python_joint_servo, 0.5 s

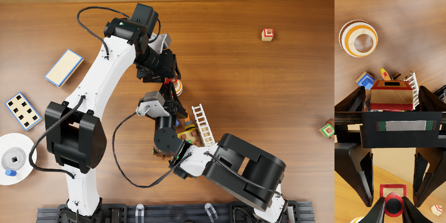R joints 57 116 43 76 63 -35, 346 24 164, 100 -8 1, -8 -85 52, 18. L joints -20 120 108 -69 29 -19, 377 18 158, -5 -52 -85, -7 -85 52, 52. Camera 33 30 903, 31 0 -95, -2 -100 0
right.servo_j([1.003, 2.022, 0.749, 1.319, 1.099, -0.614])
right.gripper.move(0.018)
left.servo_j([-0.342, 2.088, 1.885, -1.208, 0.514, -0.324])
left.gripper.move(0.052)

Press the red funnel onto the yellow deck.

right.gripper.move(0.009)
left.servo_j([-0.250, 2.055, 2.019, -1.376, 0.507, -0.233])
left.gripper.move(0.053)
